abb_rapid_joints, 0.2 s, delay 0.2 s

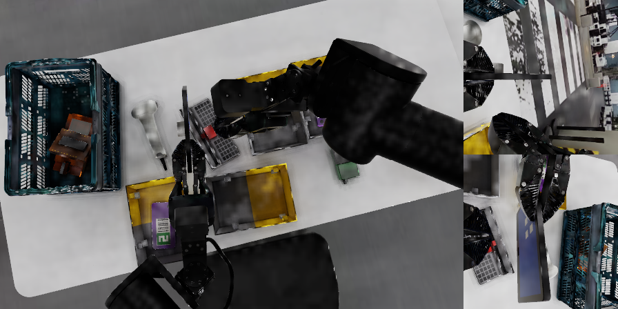R joints -65 -27 75 -81 -25 38 46, 520 11 206, 7 55 -83, 100 -7 3, 1. L joints -18 40 -57 -113 42 13 50, 491 91 217, 93 -12 -35, -17 -98 -11, 9. Camera 384 24 853, 11 -2 -99, -25 -97 -1
T_ROB_R: MoveAbsJ [-65.5,-26.8,75.4,-80.5,-24.7,38.4,46.3], vmax, fine, tool0;
T_ROB_R: g_MoveTo 1.4;
T_ROB_L: MoveAbsJ [-18.1,40.1,-57.3,-112.9,42.1,13.0,50.0], vmax, fine, tool0;
T_ROB_L: g_MoveTo 9.2;

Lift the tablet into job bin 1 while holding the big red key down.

T_ROB_R: MoveAbsJ [-75.3,-28.1,81.3,-86.1,-21.0,38.2,58.7], vmax, fine, tool0;
T_ROB_R: g_MoveTo 16.4;
T_ROB_L: MoveAbsJ [-19.7,45.0,-62.3,-113.8,31.3,12.0,46.0], vmax, fine, tool0;
T_ROB_L: g_MoveTo 0.0;
